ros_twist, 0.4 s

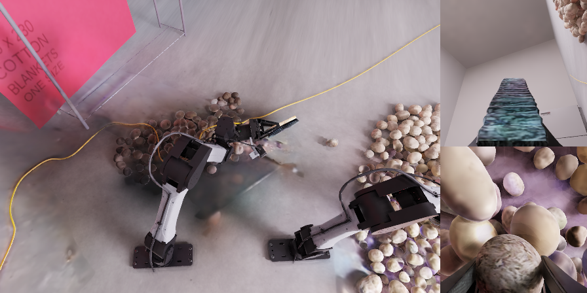R 45 -668 115, 5 -41 -91, -76 -61 23, 44. L 379 -180 206, 5 -98 17, 37 -14 -92, 23. Camera -166 25 929, 55 0 -84, -4 -100 -2

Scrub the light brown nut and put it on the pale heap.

right_twist: {linear: {x: -0.001, y: 0.004, z: -0.010}, angular: {x: 0.02, y: 0.02, z: 0.00}}
right_gripper: {position: 0.060}
left_twist: {linear: {x: 0.000, y: 0.000, z: 0.000}, angular: {x: 0.00, y: 0.00, z: 0.00}}
left_gripper: {position: 0.000}
